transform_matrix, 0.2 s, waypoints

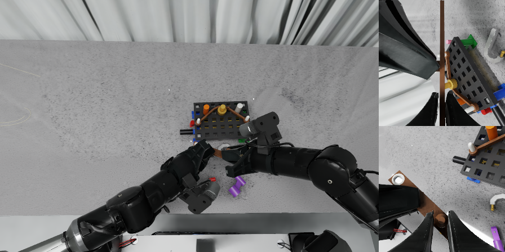R 216 -41 186, 31 65 -69, 49 -74 -47, 12. L 216 9 183, 56 -67 -48, -30 38 -88, 7. Camera 61 52 740, 37 0 -93, 2 -100 0
right matrix: 0.813 0.491 0.313 0.216 0.195 -0.736 0.649 -0.041 0.549 -0.466 -0.694 0.186; gripper: 0.012
left matrix: -0.770 -0.305 0.561 0.216 -0.638 0.376 -0.672 0.009 -0.006 -0.875 -0.484 0.183; gripper: 0.007

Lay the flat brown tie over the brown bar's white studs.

right matrix: 0.810 0.494 0.315 0.216 0.196 -0.735 0.650 -0.041 0.552 -0.465 -0.692 0.187; gripper: 0.000
left matrix: -0.770 -0.304 0.561 0.216 -0.638 0.376 -0.673 0.008 -0.006 -0.876 -0.483 0.185; gripper: 0.016
